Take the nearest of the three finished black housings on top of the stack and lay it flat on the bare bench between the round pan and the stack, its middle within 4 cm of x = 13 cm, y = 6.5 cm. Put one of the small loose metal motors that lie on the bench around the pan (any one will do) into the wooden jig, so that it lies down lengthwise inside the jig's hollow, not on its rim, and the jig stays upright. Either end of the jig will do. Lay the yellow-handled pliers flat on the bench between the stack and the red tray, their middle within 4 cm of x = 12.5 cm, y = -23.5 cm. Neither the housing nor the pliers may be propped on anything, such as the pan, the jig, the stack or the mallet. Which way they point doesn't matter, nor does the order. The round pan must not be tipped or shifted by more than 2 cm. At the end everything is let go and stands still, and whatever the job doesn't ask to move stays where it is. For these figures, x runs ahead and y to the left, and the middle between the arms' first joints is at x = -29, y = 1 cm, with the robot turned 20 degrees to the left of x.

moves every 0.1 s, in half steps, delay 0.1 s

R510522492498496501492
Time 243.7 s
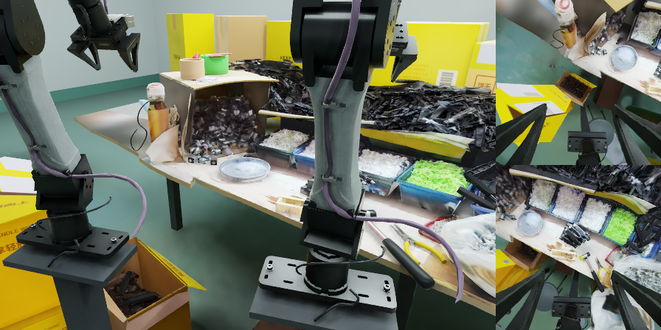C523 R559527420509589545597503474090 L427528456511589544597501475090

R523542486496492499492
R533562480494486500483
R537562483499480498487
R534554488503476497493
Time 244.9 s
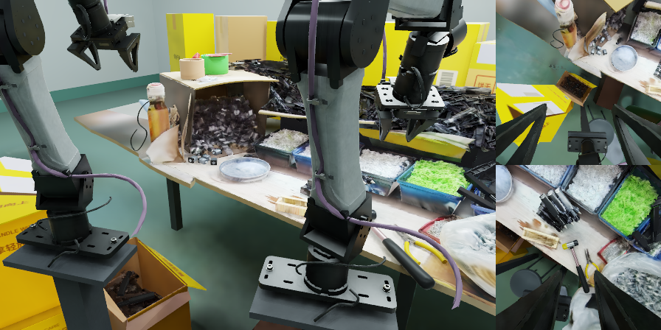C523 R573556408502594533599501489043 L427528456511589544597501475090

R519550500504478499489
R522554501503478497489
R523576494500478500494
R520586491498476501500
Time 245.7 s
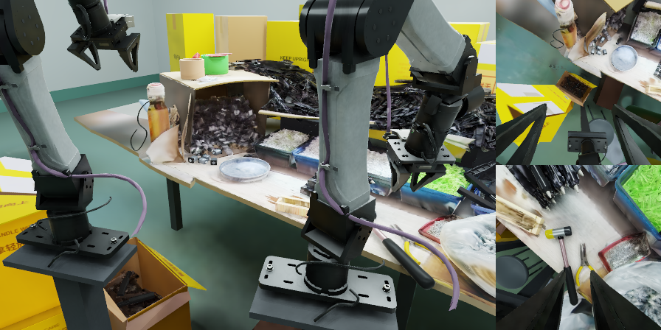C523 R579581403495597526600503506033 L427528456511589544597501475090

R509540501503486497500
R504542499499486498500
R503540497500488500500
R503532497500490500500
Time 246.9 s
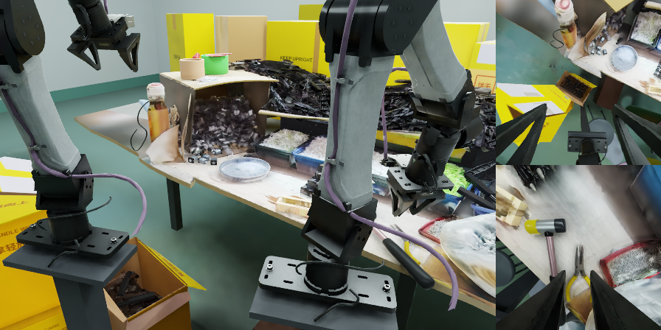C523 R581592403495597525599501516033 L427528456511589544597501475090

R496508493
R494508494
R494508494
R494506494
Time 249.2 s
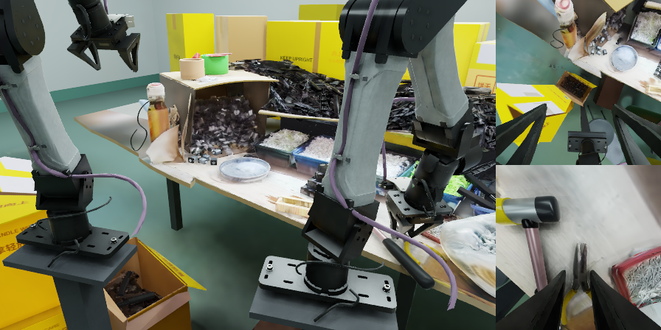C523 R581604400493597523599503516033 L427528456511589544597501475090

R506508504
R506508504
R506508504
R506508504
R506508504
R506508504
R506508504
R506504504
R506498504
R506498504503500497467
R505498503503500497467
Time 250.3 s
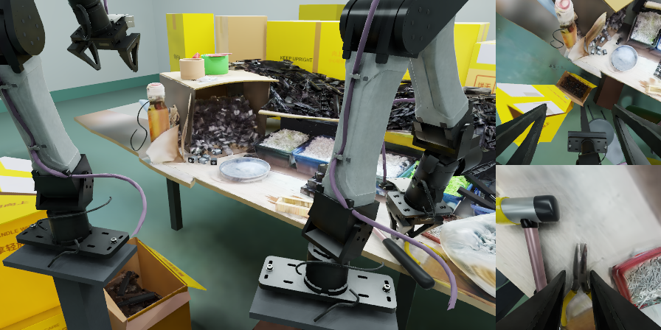C523 R581605400493597523599503516028 L427528456511589544597501475090

R503500503501500497477
R503500503501500497477
R503498503501500497477
R501484510
R498468520
R491452543
R491434566
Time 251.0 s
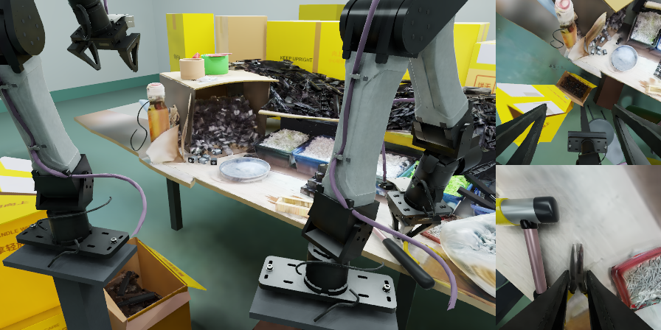C523 R581604401493597523599503517024 L427528456511589544597501475090

R496442556
R502460531501506497490
R504476507499508498490
R506482500499508498490
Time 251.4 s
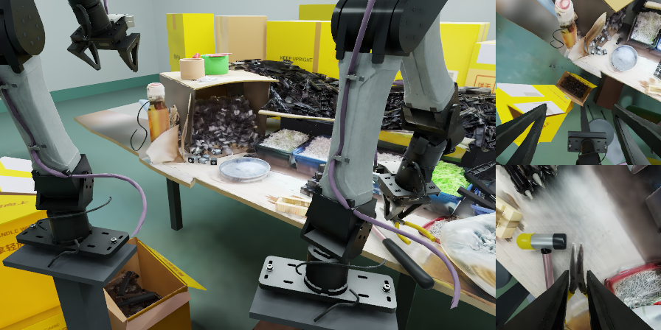C523 R579599409493597524598503520024 L427528456511589544597501475090

R510482503501506496490
R510480505501504496490
R511482507503504495490
R509486508
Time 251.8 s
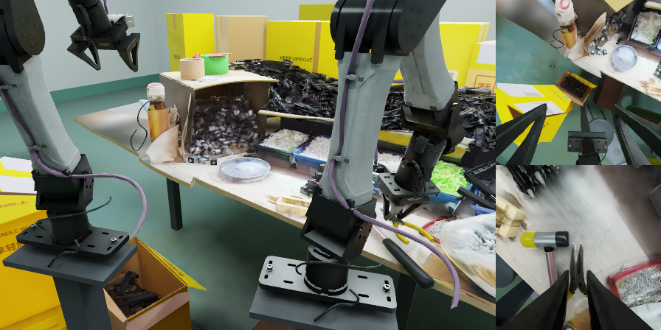C523 R579598408493597523598503517024 L427528456511589544597501475090

R506492504
hold
hold
hold
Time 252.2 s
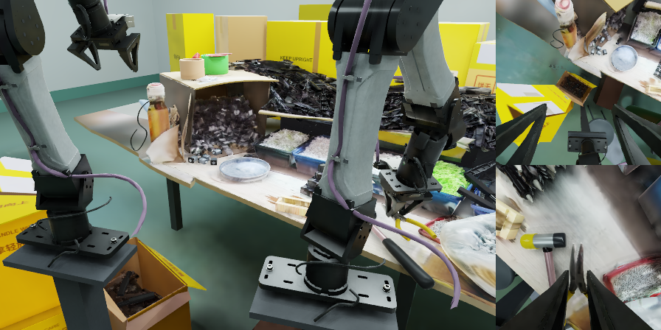C523 R580596409494597524599502516024 L427528456511589544597501475090

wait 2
R508500523500510500490
R515498545500520500490
R524498570500530500490
R525508580499538503490
R521514562497536503490
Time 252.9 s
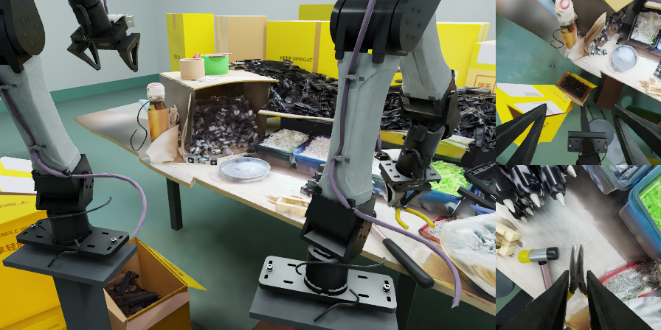C523 R583594416498597525600500508024 L427528456511589544597501475090

R523520556497538503490
R521522550497536503490
R521524550499532503490
R515534533499522503490
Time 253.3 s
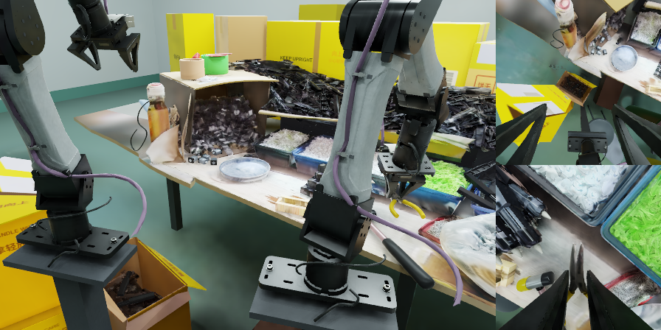C523 R586595426501597525600501492024 L427528456511589544597501475090

R510540516498514501490
R506542506498508501490
R503538503
R501538502
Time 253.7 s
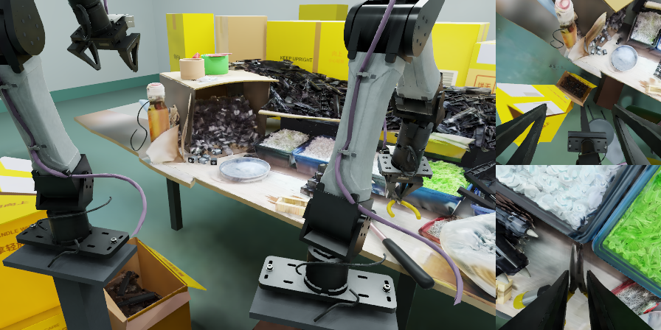C523 R587597429503597525599501484024 L427528456511589544597501475090

R497540499
R494546496
R491548492
R491546492
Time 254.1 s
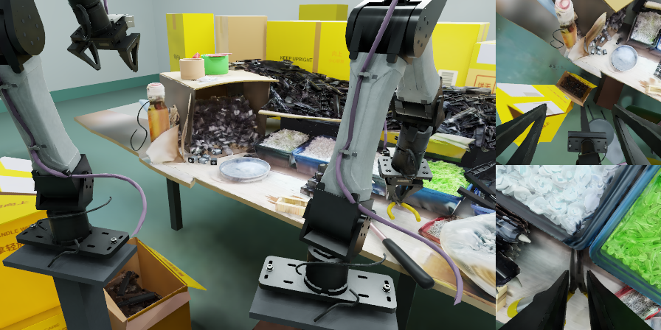C523 R588599429504597525599501484024 L427528456511589544597501475090

R494538494
R494532496
R494530496
R492528494
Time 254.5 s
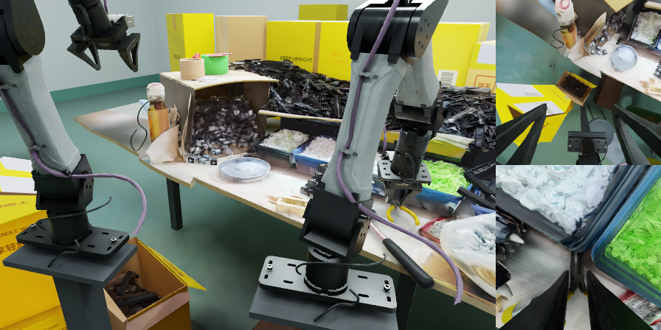C523 R588601429504597525599501484024 L427528456511589544597501475090

R491528492
R491524492
R494514496
R500504500
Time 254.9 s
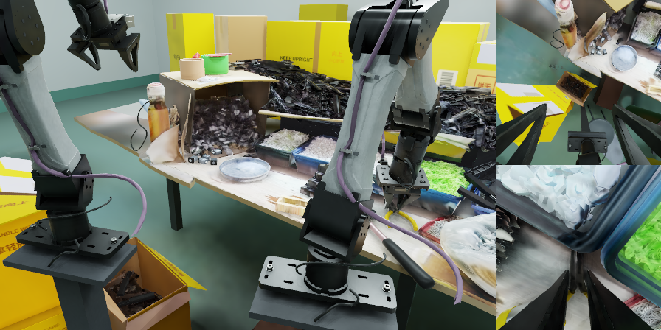C523 R587604428502597524599502484024 L427528456511589544597501475090

hold
hold
hold
hold
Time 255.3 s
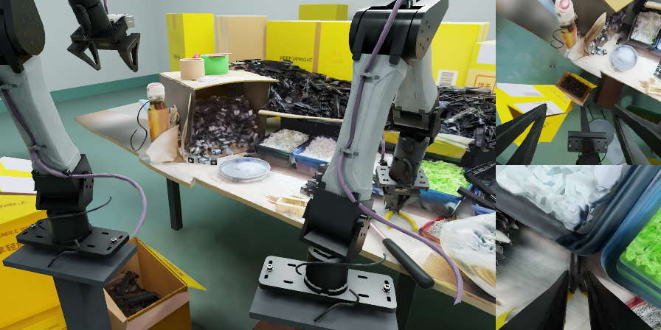C523 R587604429503597524599501484024 L427528456511589544597501475090

R497500499500500500514
R497500499500500500509
R497500499500500500507
hold
hold
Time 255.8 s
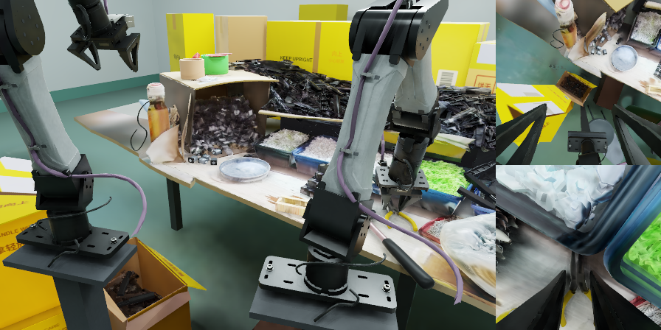C523 R587605429503597524599501484032 L427528456511589544597501475090

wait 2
R500472500500488500500
R500444500500476500500
R494406502500460500500
R492372509504450499500
R479362512504442501500
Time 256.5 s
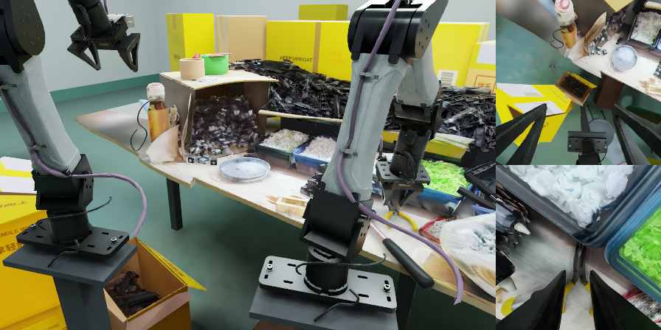C523 R587599429501598522600501494032 L427528456511589544597501475090

R463372504503438503500
R436404503498438507500
R413428506497436510500
R423452505497452510500
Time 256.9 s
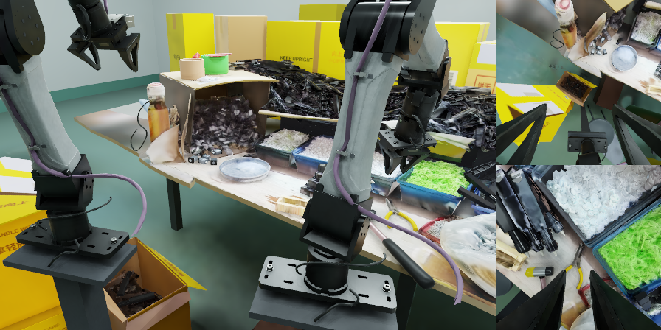C523 R583581432496597523597499524032 L427528456511589544597501475090

R424464511501456508500
R429470516502460506500
R431470521506462504500
R448470520508472504500
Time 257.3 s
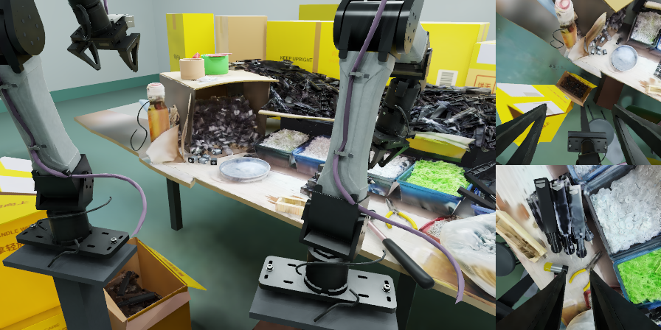C523 R573580434490598518591502541032 L427528456511589544597501475090

R465482514508480504500
R474492511507486502500
R476502510507488502500
R475506508505490503500
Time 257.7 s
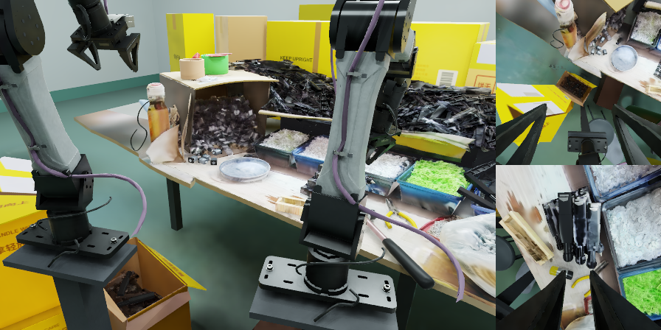C523 R567580436488598518587502550032 L427528456511589544597501475090

R478504510505490503500
R482502510507492502500
R484504508505492503500
R483506506506492504500
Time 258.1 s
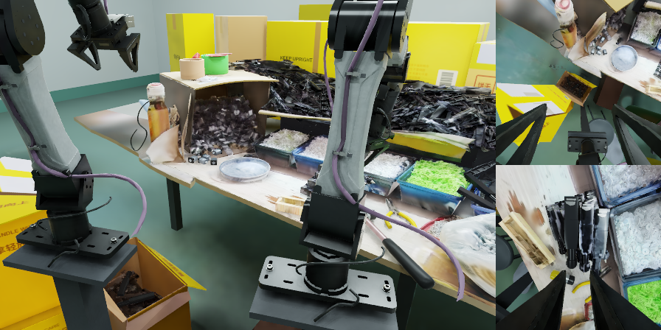C523 R565582437487598518585502552032 L427528456511589544597501475090

R484506508506492504500
R485502507504494505500
R487498506504494505500
R491496505504494505500
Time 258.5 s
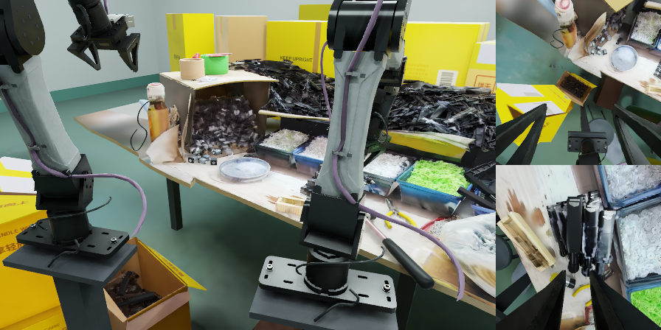C523 R564584437487598518585501553032 L427528456511589544597501475090

R493496504504496505500
R491496503504496505500
R491496503504496505500
R492496503501496504500
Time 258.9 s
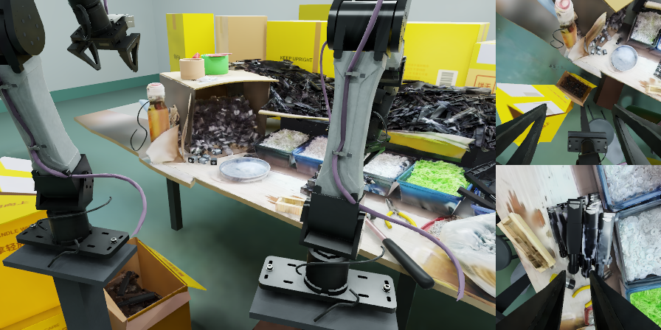C523 R564584438487597519584501554032 L427528456511589544597501475090

R494498500
R496498499
hold
hold
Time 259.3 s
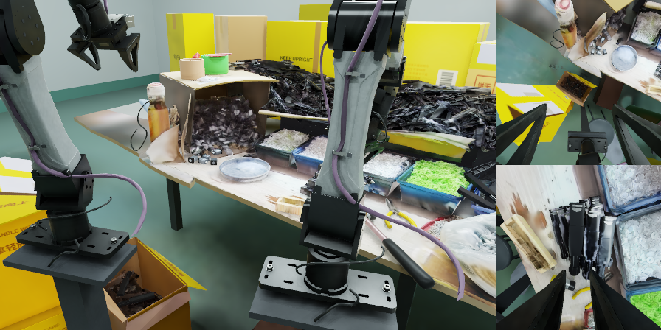C523 R563583438485597519583501555032 L427528456511589544597501475090

hold
hold
hold
hold
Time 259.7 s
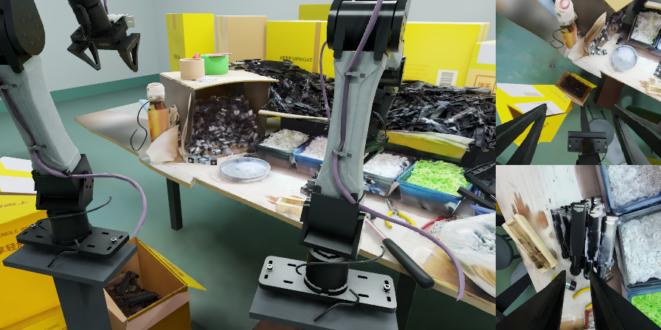C523 R563583438485597519583502555032 L427528456511589544597501475090

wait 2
R494508502502508499500
R488518502502514499500
R488518502502514499500
R496518501502512499500
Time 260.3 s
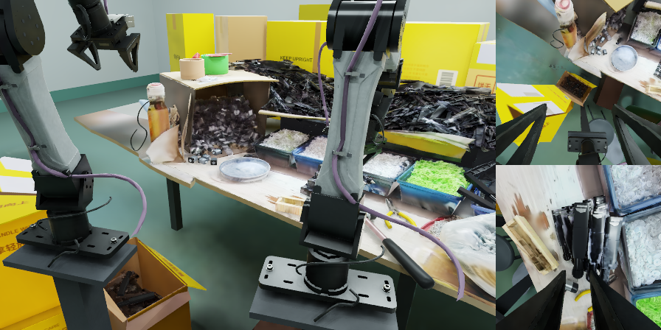C523 R561585437484597518584503554032 L427528456511589544597501475090

R506514504503510497500
R508514504503508497500
R504518501503506497500
R506520500501506497500
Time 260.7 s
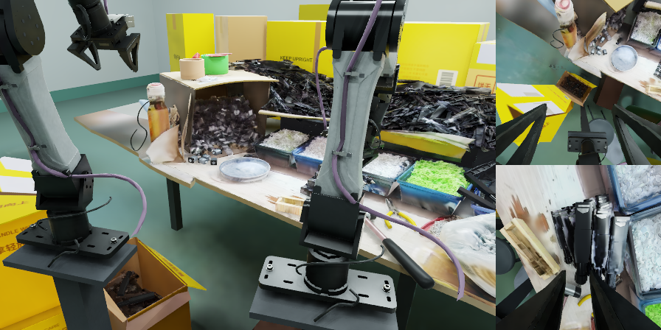C523 R560587438485597519585503552032 L427528456511589544597501475090

R506518500
R507518502
R506524500
R504526499
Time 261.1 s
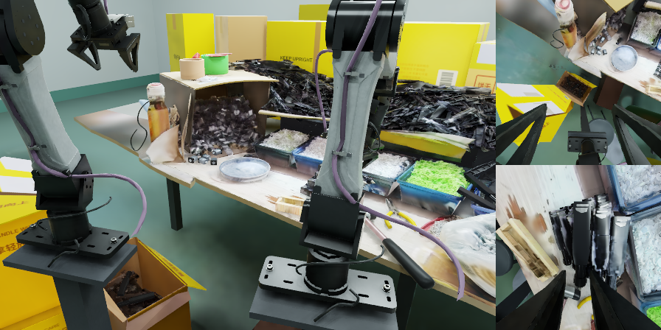C523 R560588438485597520586502552032 L427528456511589544597501475090

R504524499
R504520499
R504518499
R504518499
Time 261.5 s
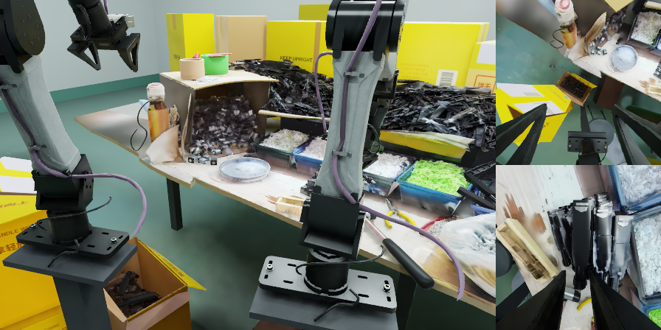C523 R560589438486597521586502552032 L427528456511589544597501475090

R503518497
R503514497
R504508499
R504502499
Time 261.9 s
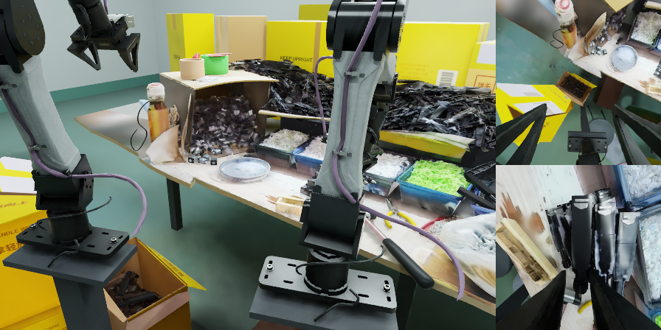C523 R560591438485597520586503550032 L427528456511589544597501475090

R504502499
R504502499
hold
hold
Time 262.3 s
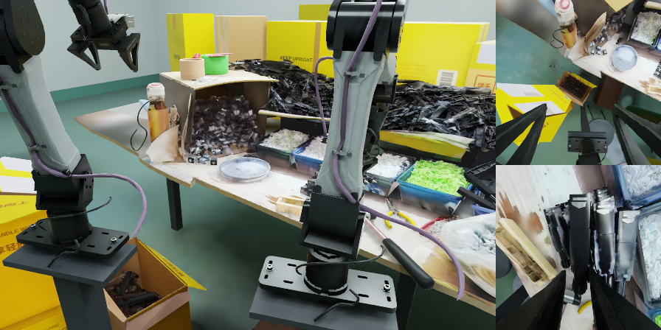C523 R561591438486597520587502550032 L427528456511589544597501475090

hold
hold
R500500500500500500468
R500500500500500500468
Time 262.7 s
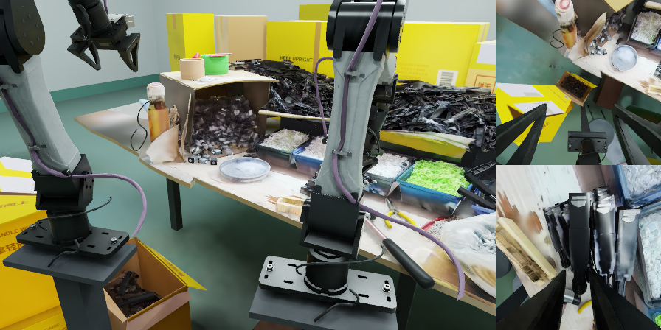C523 R561592438486597520587502550024 L427528456511589544597501475090

R499500498500498500484
R499500498500500500484
R499498498500500500484
R499486498
R499472498
R499452498
R501430502
R502434506
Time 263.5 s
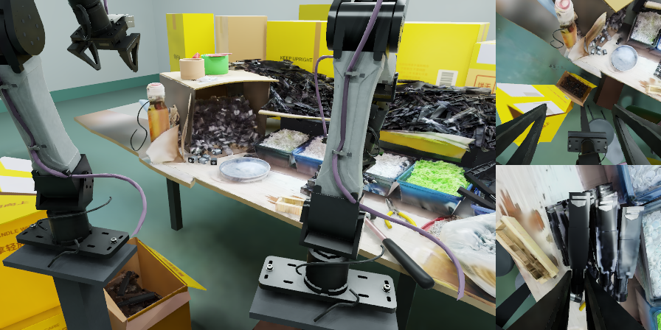C523 R560590437486597518587504550017 L427528456511589544597501475090

R502444506506498498490
R500462500
R500470500
R502470506508500497490
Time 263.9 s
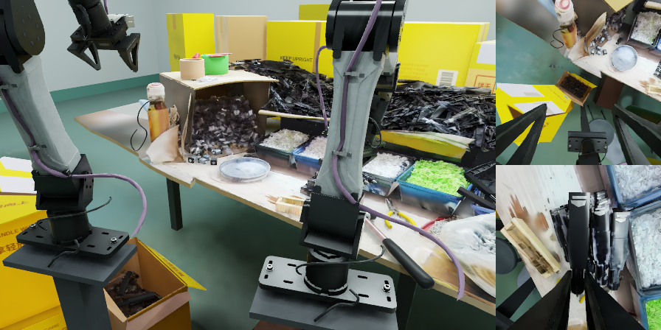C523 R560587437485597517587505550017 L427528456511589544597501475090

R503470508508500497490
R503472508508500497490
R503478508506500498490
R499490504
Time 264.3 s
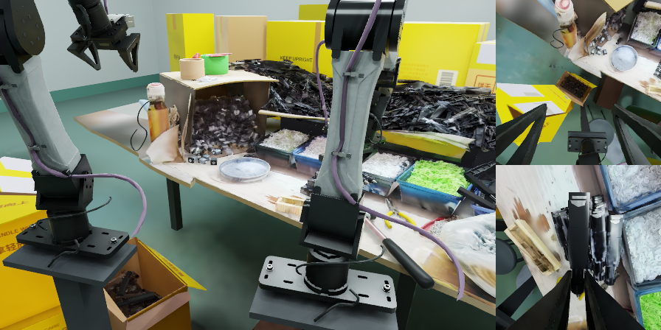C523 R561583437486597519587502550017 L427528456511589544597501475090

hold
hold
hold
R475502513500512500490
R450502526500524500490
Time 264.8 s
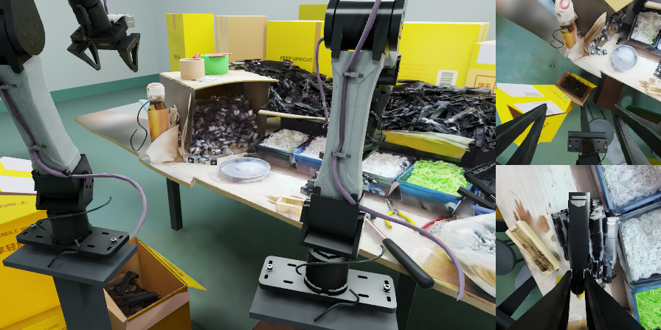C523 R561583438487597520587502549017 L427528456511589544597501475090

R429502539500534500490
R424504543500544500490
R442508534500546500490
R446508535499550498490
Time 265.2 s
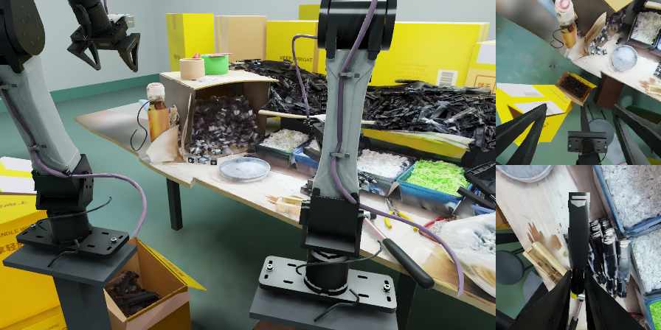C523 R548582444488597521591502540017 L427528456511589544597501475090

R443508538501552497490
R448508539501550497490
R444510546501550497490
R446510552501554497490
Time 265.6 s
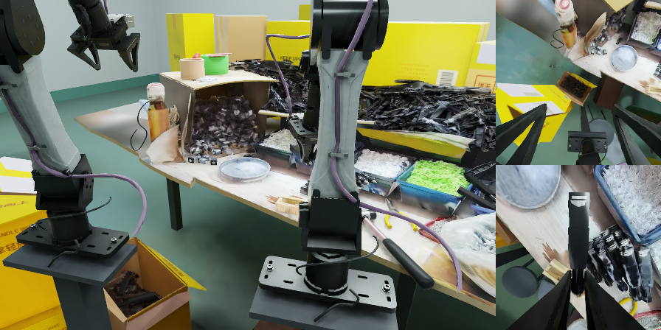C523 R535581448493597522598502520017 L427528456511589544597501475090

R453516550501550497490
R455538543501546497490
R464556538501544496490
R481576532501534496490
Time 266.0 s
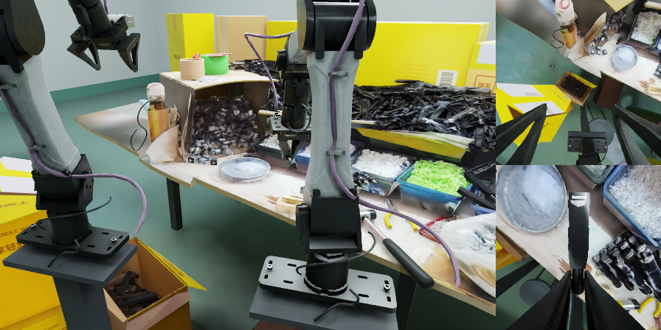C523 R526583453497597523600503501017 L427528456511589544597501475090

R493582528503524495490
R505572521505516496490
R509570514503510495490
R510564509503508495490
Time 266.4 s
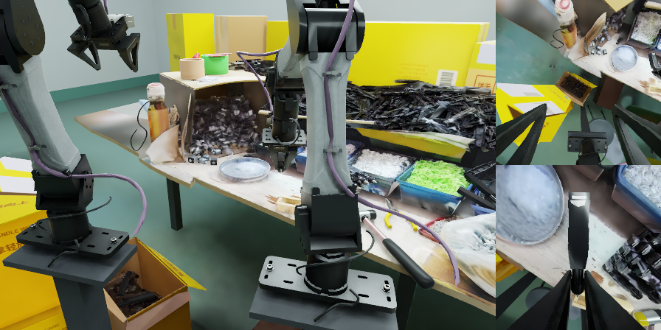C523 R524591455499597523600503494017 L427528456511589544597501475090

R510560509503506495490
R510554505501504496490
R510548505501504496490
R508546504501504496490
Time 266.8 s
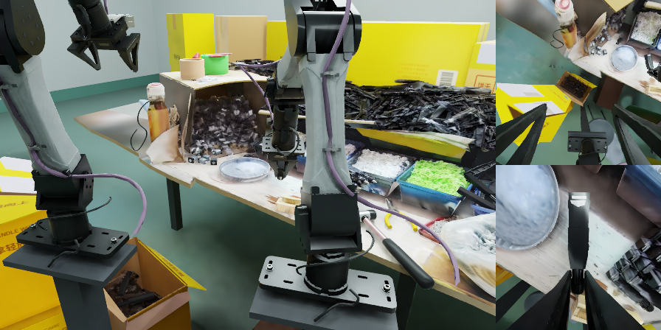C523 R524596456499597524600503493017 L427528456511589544597501475090

R508548499500504494490
R508550499498504494490
R510550499498504494490
R510544499498504494490
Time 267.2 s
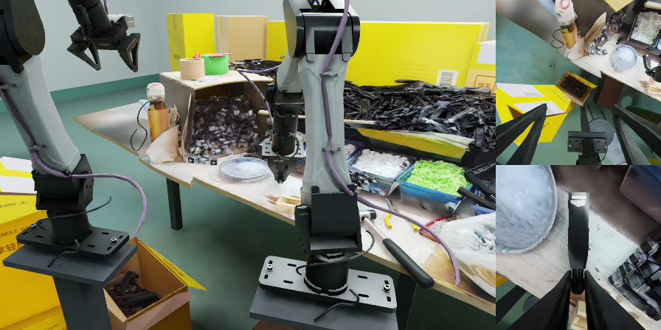C523 R524600457499597524600503493017 L427528456511589544597501475090

R509536497498504494490
R509532497498504494490
R509530497498504494490
R511530494498504494490
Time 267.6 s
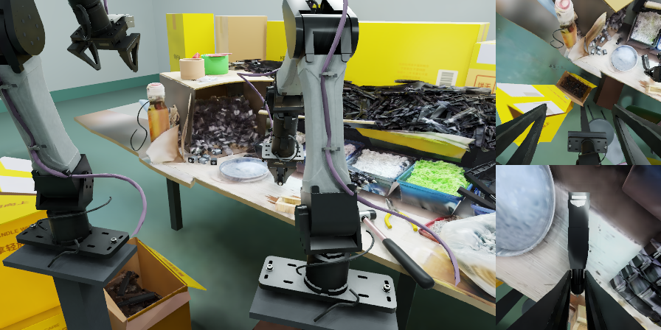C523 R524601457499597525600503493017 L427528456511589544597501475090

R511530494496504495490
R509526495497504497490
R506516498
R503504501
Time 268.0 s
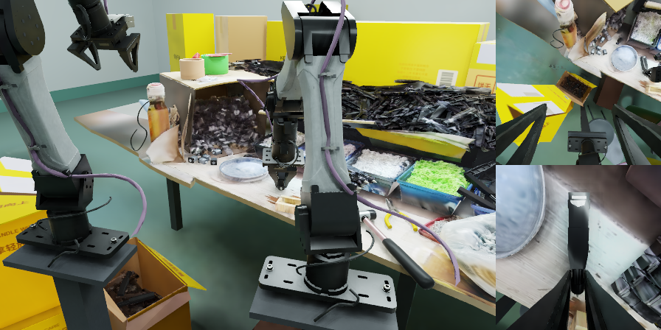C523 R525604456501597523600501491017 L427528456511589544597501475090

hold
hold
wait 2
R499500498500498500514 L515520506499498503495
R499500498500498500514 L527542512497494503495
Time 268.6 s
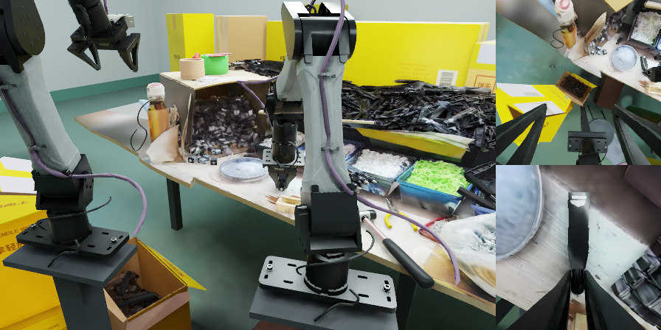C523 R525604457502597524600501491017 L427529456511589544597501475089

R499482498500500500512 L540562518496490506489
R500466500502502499500 L544564525498486507491
R500452500502504499500 L541560533503484508495
R499424503504506499500 L538562538503480508491
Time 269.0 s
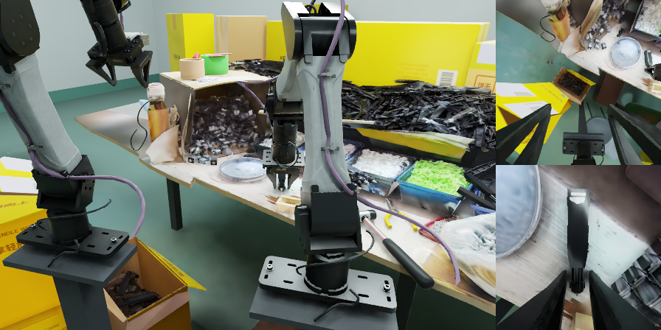C523 R525605456502597523600500490030 L435539456508592539597502474077

R501398508508508499500 L539566540503480508491
R500382513510510499500 L541566541501480508495
R500406506508508499500 L528544533504482505500
R503412497506508498500 L527544531504482505491
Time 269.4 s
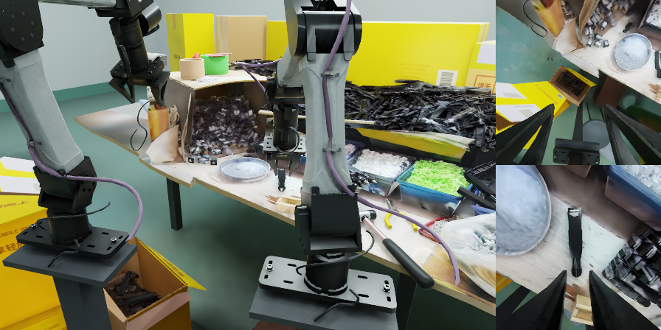C523 R525592458503596526599500486030 L443551460502593536598506480069

R508414485504510499500 L529550530504482507491
R511398483504512499500 L542564530501484508495
R508408493506508500500 L529554524500486506500
R520410485508510497500 L527552525500484506490
